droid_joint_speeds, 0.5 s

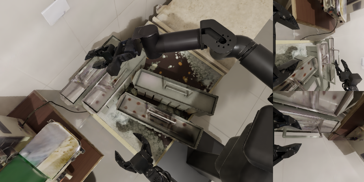R joints 89 -169 -68 -47 -34 1 13, 750 39 255, 67 52 -54, 63 -1 78, 49. L joints 24 21 19 -159 52 71 24, 382 232 230, 82 -11 -56, -13 -99 0, 103. Camera 341 192 1065, 16 -21 -96, -79 -62 0

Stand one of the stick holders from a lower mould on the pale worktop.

[0.00, 0.00, 0.00, 0.00, 0.00, 0.00, 0.00, 1.00, 0.00, 0.00, 0.00, 0.00, 0.00, 0.00, 0.00, 0.00]
